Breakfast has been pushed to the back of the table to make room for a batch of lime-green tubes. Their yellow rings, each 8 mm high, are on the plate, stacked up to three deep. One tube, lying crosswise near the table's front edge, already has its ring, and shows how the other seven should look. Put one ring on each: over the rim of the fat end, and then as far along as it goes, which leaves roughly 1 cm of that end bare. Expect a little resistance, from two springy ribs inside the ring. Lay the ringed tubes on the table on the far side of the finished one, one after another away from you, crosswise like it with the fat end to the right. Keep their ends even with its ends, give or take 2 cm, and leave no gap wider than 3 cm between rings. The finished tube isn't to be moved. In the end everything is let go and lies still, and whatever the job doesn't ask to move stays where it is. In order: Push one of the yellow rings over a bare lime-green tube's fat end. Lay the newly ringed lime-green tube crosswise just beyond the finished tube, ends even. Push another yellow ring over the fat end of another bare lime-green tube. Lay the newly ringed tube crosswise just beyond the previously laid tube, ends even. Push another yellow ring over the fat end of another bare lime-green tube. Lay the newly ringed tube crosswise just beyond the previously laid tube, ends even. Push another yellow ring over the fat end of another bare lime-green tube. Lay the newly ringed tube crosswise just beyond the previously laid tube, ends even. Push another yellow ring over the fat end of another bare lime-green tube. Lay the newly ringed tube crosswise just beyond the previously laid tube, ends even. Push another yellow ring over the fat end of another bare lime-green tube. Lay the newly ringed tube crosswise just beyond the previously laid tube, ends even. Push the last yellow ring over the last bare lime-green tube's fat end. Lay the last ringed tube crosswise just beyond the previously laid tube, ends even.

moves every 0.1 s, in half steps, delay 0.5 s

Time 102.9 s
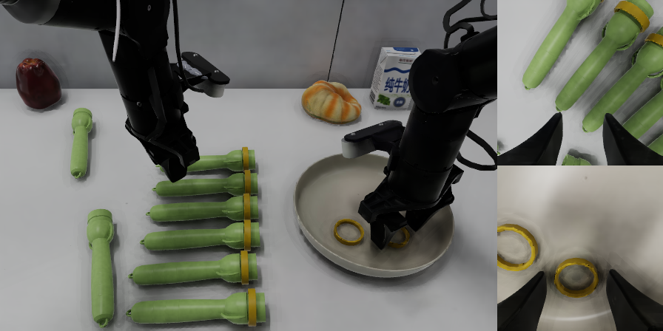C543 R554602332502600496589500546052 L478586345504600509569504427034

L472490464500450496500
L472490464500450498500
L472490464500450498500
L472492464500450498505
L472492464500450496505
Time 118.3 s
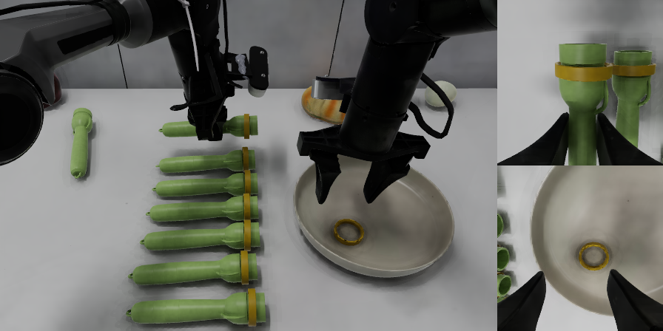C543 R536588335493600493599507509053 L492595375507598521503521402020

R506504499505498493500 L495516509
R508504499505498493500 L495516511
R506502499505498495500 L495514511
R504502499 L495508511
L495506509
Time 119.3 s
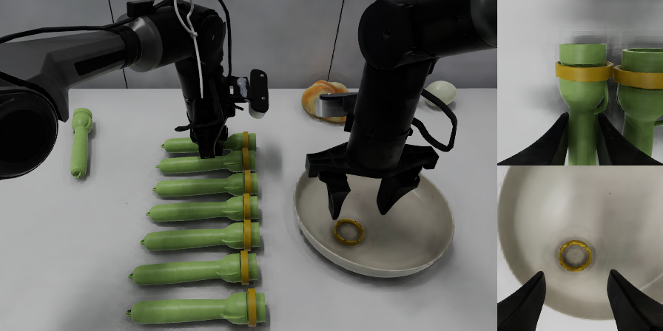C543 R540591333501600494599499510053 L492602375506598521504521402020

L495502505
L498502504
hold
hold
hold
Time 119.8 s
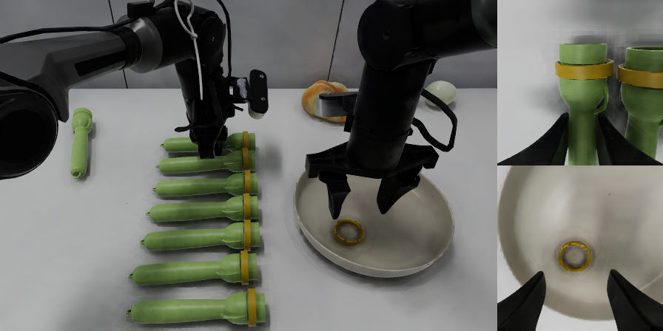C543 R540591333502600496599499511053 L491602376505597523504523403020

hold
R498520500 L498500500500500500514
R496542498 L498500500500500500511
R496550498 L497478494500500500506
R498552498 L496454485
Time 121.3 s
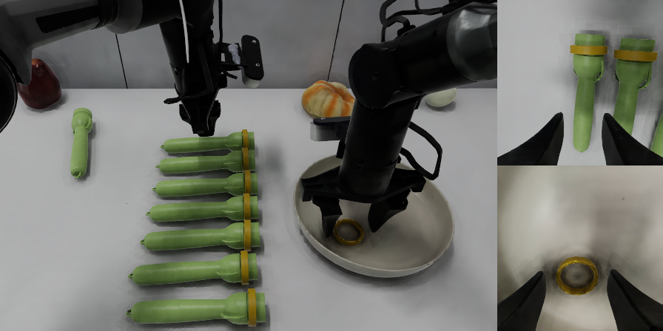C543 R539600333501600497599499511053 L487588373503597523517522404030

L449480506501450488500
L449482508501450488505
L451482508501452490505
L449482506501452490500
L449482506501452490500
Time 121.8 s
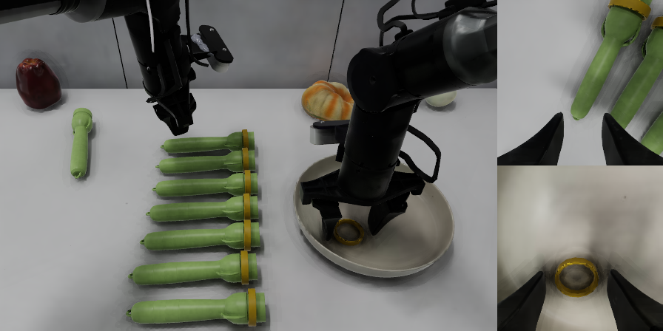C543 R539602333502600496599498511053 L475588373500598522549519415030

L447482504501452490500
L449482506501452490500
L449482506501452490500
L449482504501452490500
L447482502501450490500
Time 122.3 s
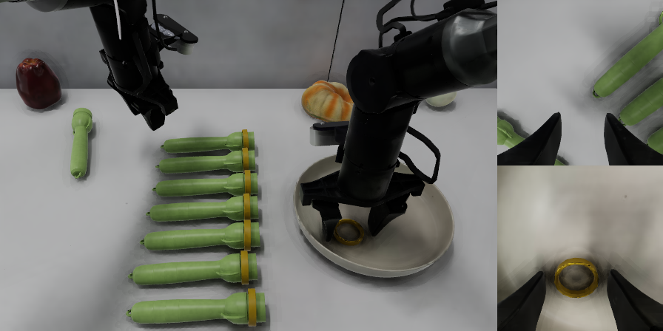C543 R539602333502600496599498511053 L465587375498598521576514437034

L448484500499450490500
L448484500499450490505
L448484500499452490505
L448484500499452490500
L448482498497452490500
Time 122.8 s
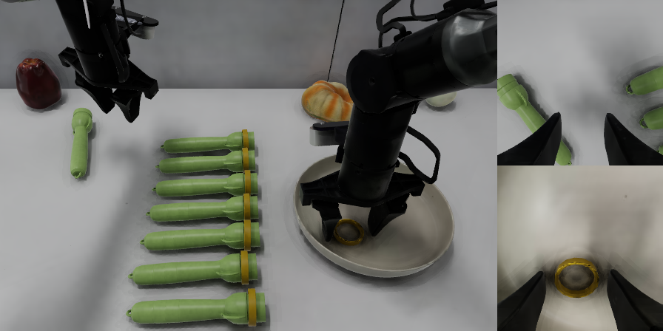C543 R539602333502600496599498511053 L454585376497598520594510467034

L452490498497452490500
L458496501499456490500
L470500500499466490500
L486510498499480492500
L498516498499492494500
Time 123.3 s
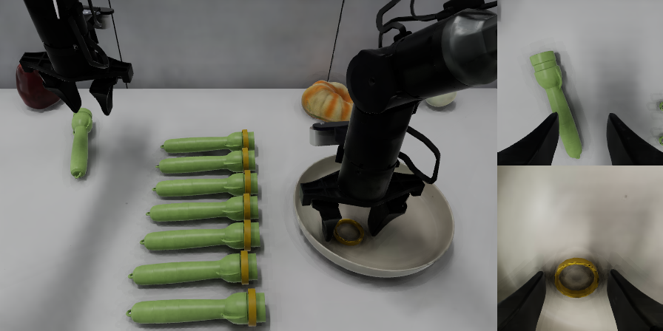C543 R539602333502600496599498511053 L443585377495598519600505500039

L504520497
L504522499
L506520499
L506518499
L506518499500498498500
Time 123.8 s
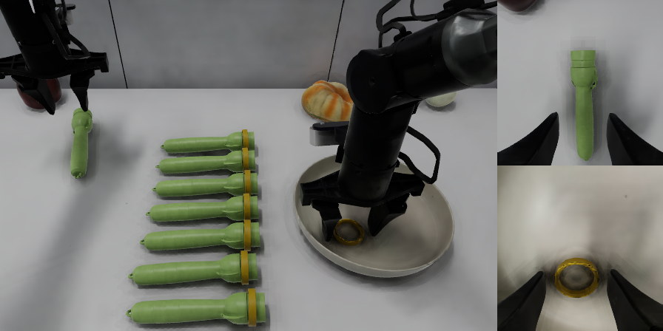C543 R539602333502600496599498511053 L435585378494598517598502521039

L504514499
L504508499
L504504499
L504500499
L504500499
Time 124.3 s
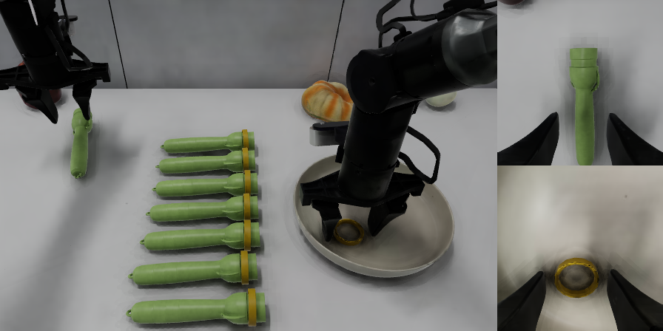C543 R539602333502600496599498511053 L436590377495598517598502522039

L504500499
hold
hold
hold
hold
hold
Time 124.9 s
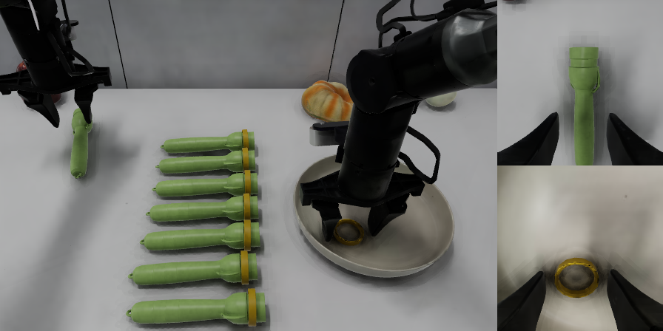C543 R539602333502600496599498511053 L436591377495598517597502522039

R500500500500500500471 L499524506
R500500500500500500471 L499550510
R500500500500500500485 L499564508
R500500500500500500487 L500566502
R500500500500500500487 L498550500
R500500500500500500487 L498534502
L498520502
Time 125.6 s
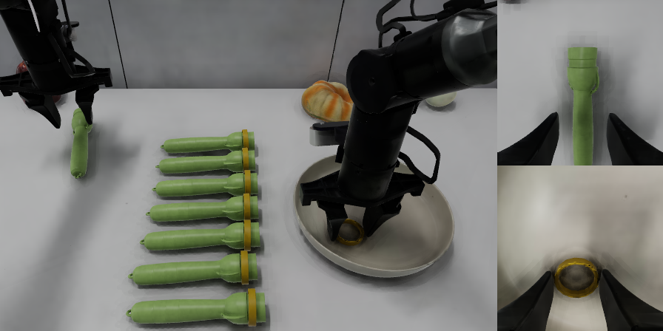C543 R539602333502600496599498511038 L436593378495598518597501522039

L498514502
L498510500500498500468
L498506500500498500468
L498506500500500500482
L498506498498500500487
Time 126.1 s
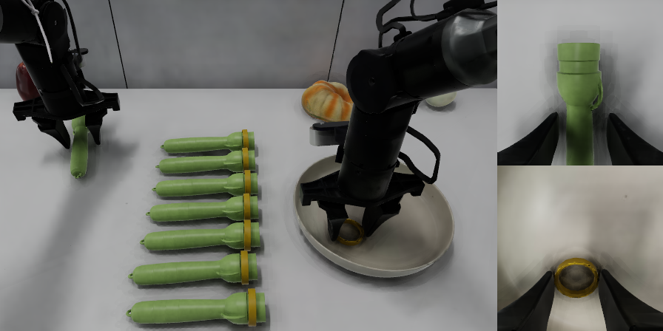C543 R539602333502600496599498511038 L436603378496598517597501522039

L498506498498500500488
L498504498500500502488
R500488500 L498480500
R500476500 L498456498
R500456500 L507422495502506498490
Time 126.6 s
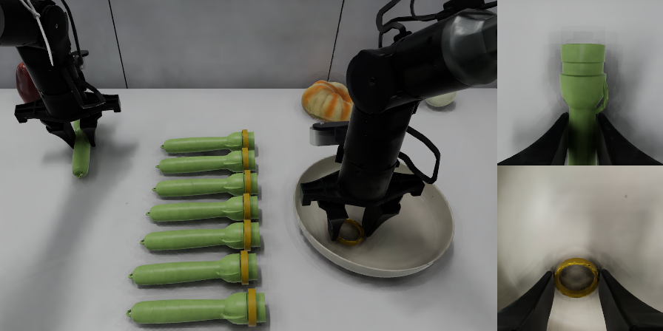C543 R539602333502600496599498511038 L436603378496598517597500523020

R500436502 L515390494505514495490
R496418503500502504490 L529402492513528492490
R494410503499502508490 L540432485516538488490
R483422504498502516490 L545462479518544488490
R475438505497502524490 L549476480518546488490
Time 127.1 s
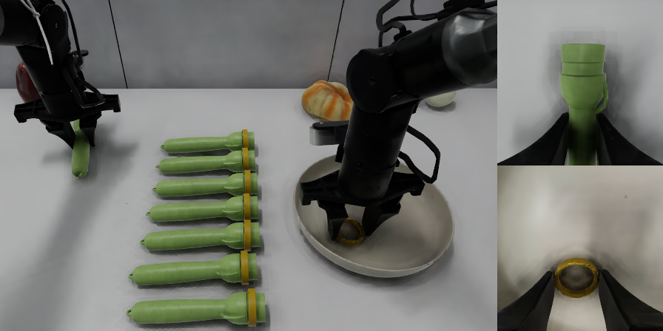C543 R539600333502600496599499511038 L436601377496599516597501523020

R471454508496502530490 L551474482520548486490
R470462510496504532490 L552470484522548487490
R469464510498504534490 L552470484524548485490
R467464510498502534490 L552470484524546485490
R466464514500502534490 L553470482522546485490
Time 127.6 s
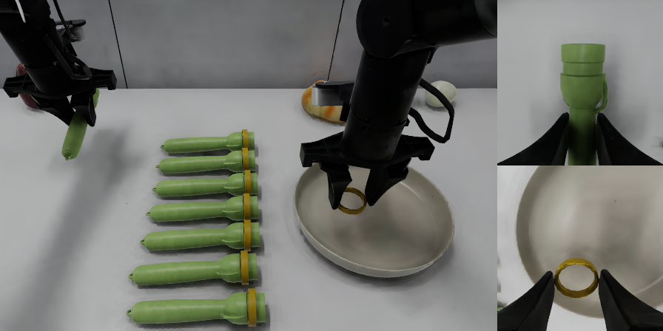C543 R537586335496600497599504510038 L443589374508597523600491501020

R466462516500502534490 L551470482522546487490
R466462518500504534490 L551470482522546487490
R466462518500504534490 L551470482524546487490
R466466516500502534490 L551470482524546485490
R466468516500502532490 L551470480522546485490
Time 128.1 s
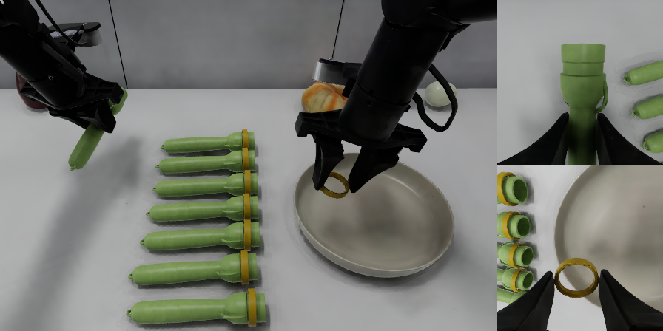C543 R531582337476597495597525507038 L453587369528592529593482468020

R466470516500502532490 L551470480522546485490
R466470516500504534490 L551472476520548484490
R466470518500504534490 L552472472520548484490
R468470518500504534490 L552472470520550484490
R468470518500502534490 L552474468518550484490
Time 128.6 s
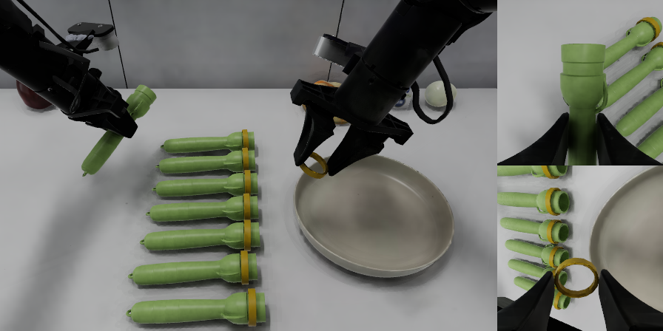C543 R523576340454589495589546503038 L464584364547583529575479437020

R467468520500502534490 L555476466518550484490
R468466518500502534490 L555480466516550484490
R468466516500502534490 L554480468518548482490
R468466514500502534490 L558476469518550482490
R468464514500502534490 L558474469518550482490
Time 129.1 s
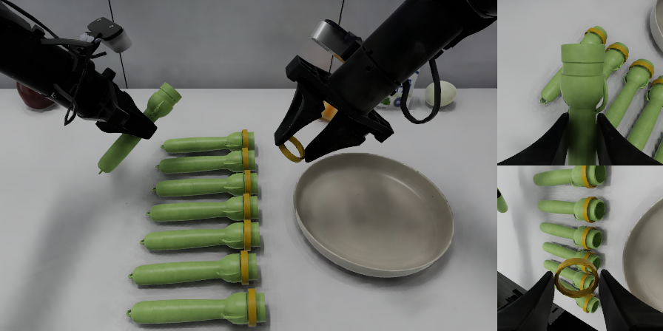C543 R517573342438578496578562500038 L472581361561575524553483417020

R477472509499500526490 L545476477514536486490
R481474510499500524490 L541476477512534487490
R483474510501500522490 L539478479512532487490
R483472510501500522490 L539478479512532487490
R487476508502500518490 L530480482507524489490
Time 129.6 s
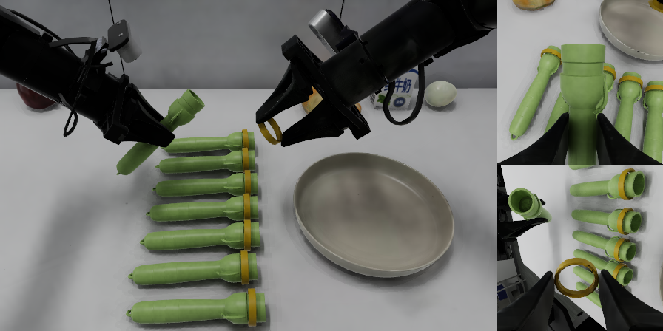C543 R511569346423564498564577498038 L480579355573567511524489404020

R487476506502500518490 L526480483507522491490
R487476506502500518490 L526480485507520491490
R487476506502500520490 L528480485507520491490
R489480507500500518490 L524482485505518491490
R489480505500500516490 L520482488503514492490
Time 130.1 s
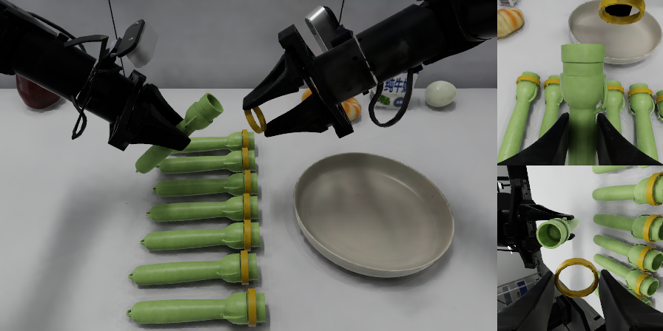C543 R507566347416555499555584496038 L485578352578563502507494400020

R489480505500500516490 L515484490503510494490
R494480503500498514490 L513484492503508494490
R496484501501498510490 L513484492503508494490
R498484502501498508490 L513484492501508494490
R500484502503498506490 L511486493500506496490
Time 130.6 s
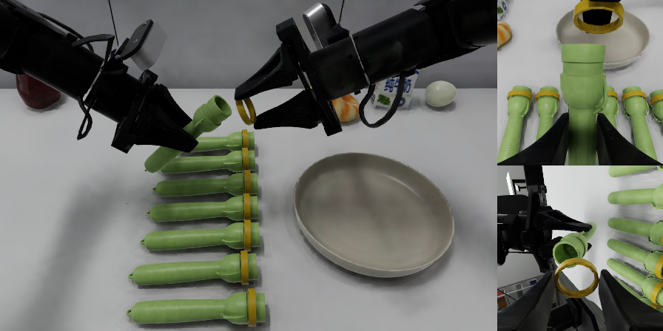C543 R504564349412547500547588495038 L488577351579561497499497400020

R500484502503498506490 L506492497
R500484502503498506490 L502496498
R500488502501498506490
R500492502
hold
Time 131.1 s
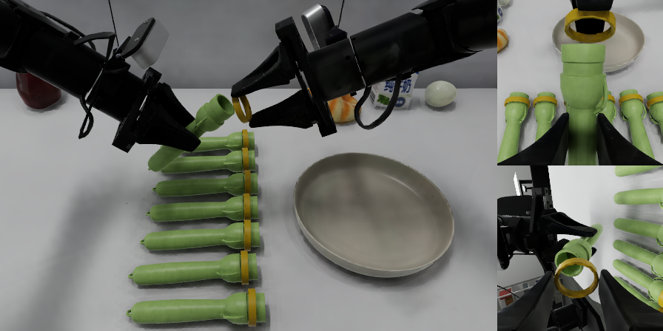C543 R503564349411545500545589495038 L489576350580559495496498400020

hold
hold
hold
R496506501
R491510505498496500490
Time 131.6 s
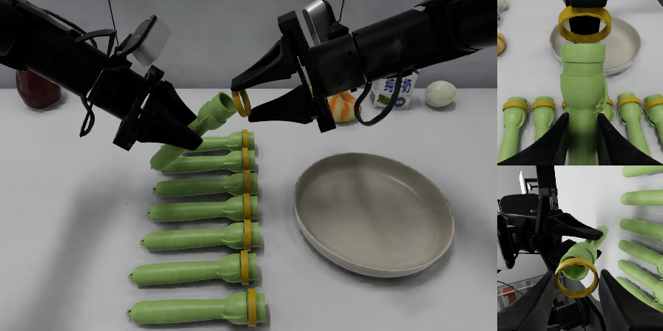C543 R503562349409542499542591496038 L489576350581559495495498400020

R485512504
R484512500
R482510498
R478504495
R476500497
R478498499
R480502502498502486490
R482504502497502471490
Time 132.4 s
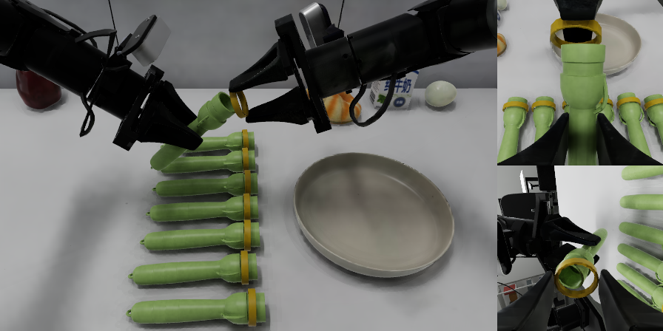C543 R502564350409542498542591496038 L489576350581559495495498400020

R486508502499502460490
R490508503500504454490
R490512501502504452490 L504502499
R490514499502504454490 L504502499
R490516499502502468490
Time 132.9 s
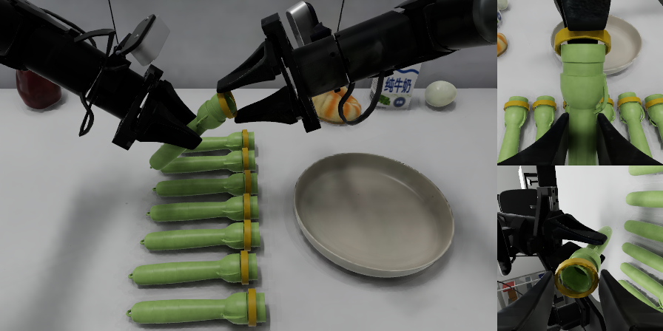C543 R498564350412548496548588496038 L489575350581559495496498400020

R488518501500504482490
R492514501501504492490
R494508503
R494506501
R494506501
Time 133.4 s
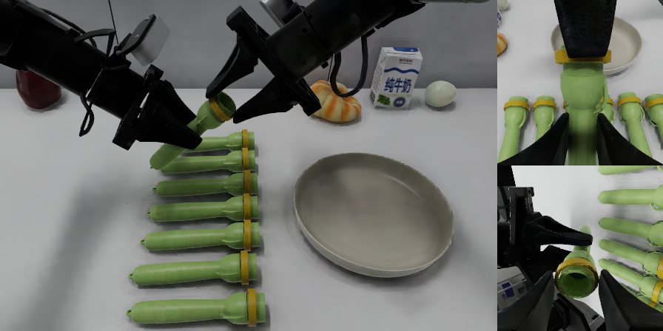C543 R497565350428569495569572496038 L489575350581559495496498400020

R494506501
R494506501
R496504501
R496504500
hold
hold
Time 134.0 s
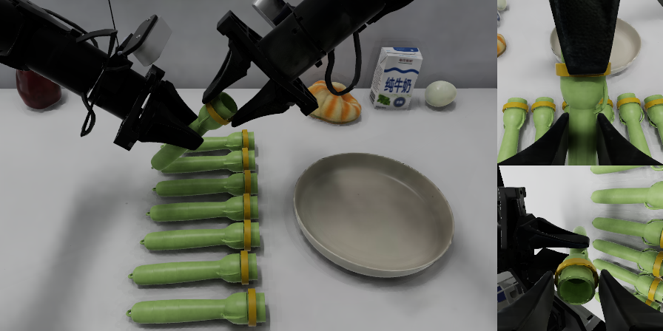C543 R497566350430571495571570495038 L490576350581559495495498400020

R498500500500500500520
R500500498498500500520
R500500498498500500513
R506500503
R506500503
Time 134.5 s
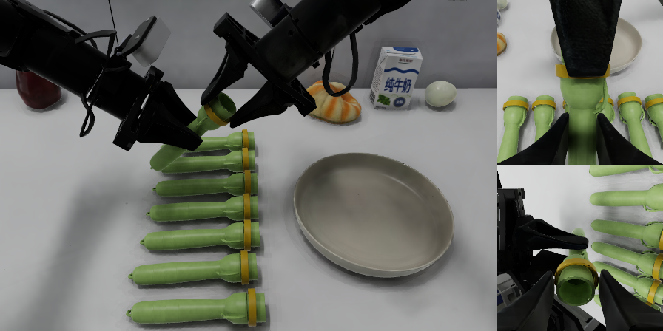C543 R496566350430572496572570496038 L489576350581559495496497400020

R506500503
R504500502
R520482500 L489504509503498504490
R534464500 L480510518505496511490
R557452499502500500510 L482512534510494517490
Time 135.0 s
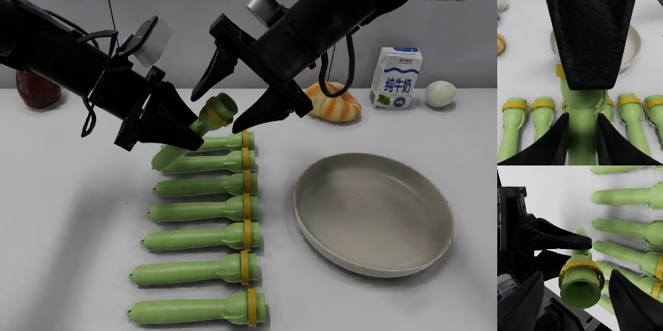C543 R495567349430572496572570495056 L490576350581559495495498400020

R571442495504498502510 L488516545513492526490
R576444491 L492518549513490528490
R582462488506496503522 L498524548510490530490
R586476486508496503522 L500526546510490530490
R587484485508496503510 L500524546510490531490
R578484486507496505513 L501524557514488536490
R572482487507496505512 L500526564517486540490
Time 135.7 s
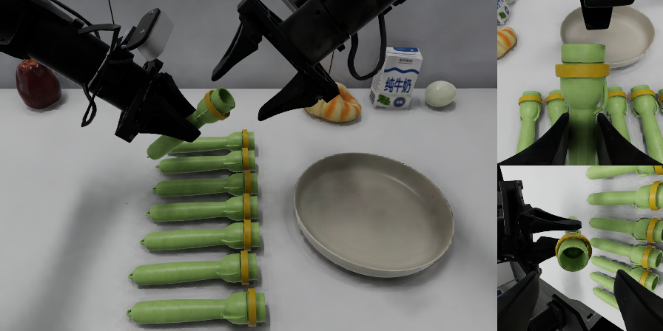C543 R506559350430571497571570494066 L488576356575567502498505400020

R544484489505496505506 L501526571521484543490
R519486490503496504500 L499526574521484543490
R503488490 L499526576521482543490
R497488490 L499524576521482543490
R497488490 L497524572521484543490
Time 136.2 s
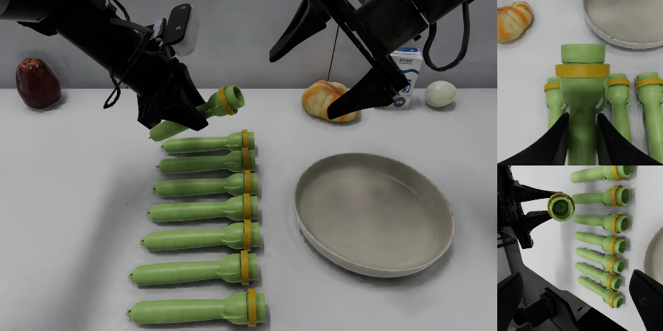C543 R523557349429571500571571497099 L490579366558580511501513401020

R497488492 L497524570519484543490
R497490494 L494542552514488534490
R497494496 L490556531509490523490
L490560519506494515490
L492550517507496511490
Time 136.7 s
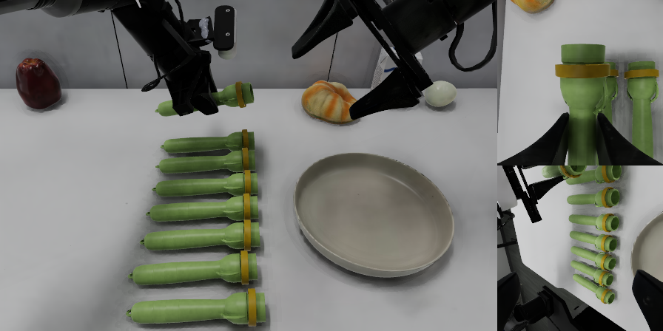C543 R527556349429570500570571498099 L492584381532590528504529404020

L496534518507496507490
L498528514505498505490
L501522512506498503490
L501518512506498501490
L501516512508498501490
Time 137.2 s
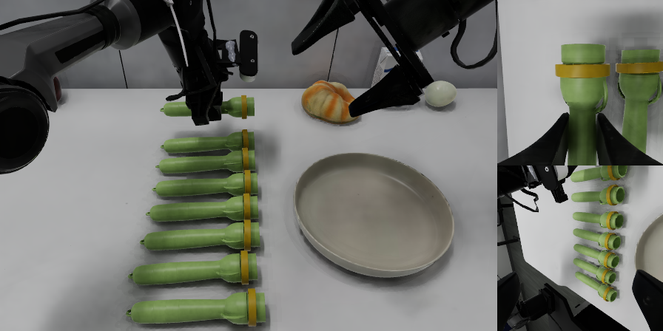C543 R526555348428569500569572499099 L491595387515593533503533406020

L499520510506500501490
L497522508
L497516510
L497510510
L497506510
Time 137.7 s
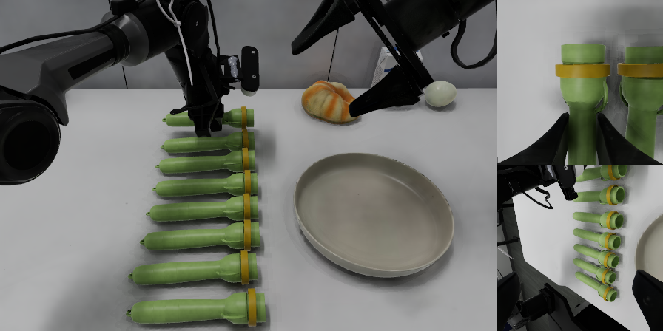C543 R526555348428569500569572499099 L492599387514593534504534406020

L495506507
L495506507
L495504507
L497502510
L497500508
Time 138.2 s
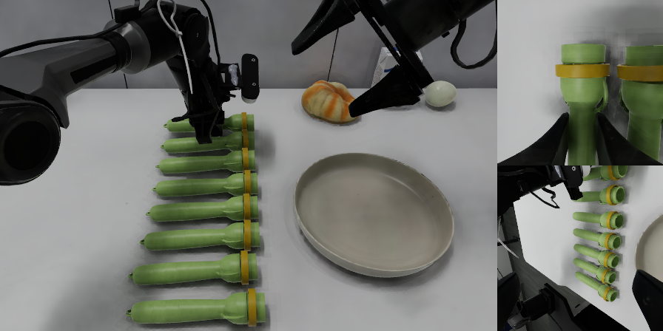C543 R526555348428569500569572499099 L492601387515593534504534406020

L497500506
L498500504
hold
hold
L498500500500498502514
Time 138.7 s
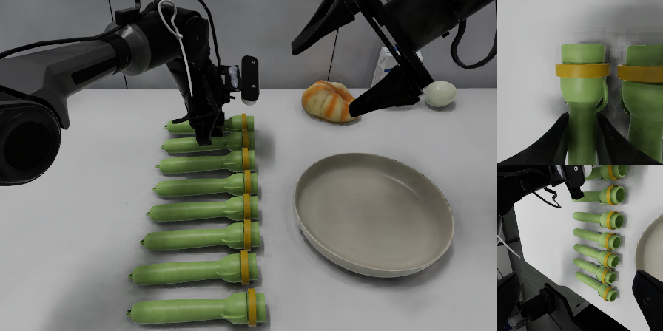C543 R526555348428569500569572499099 L492602388514593535504535406020

L500500500500498502511
L500500500500498500507
hold
L502502496
L500502496
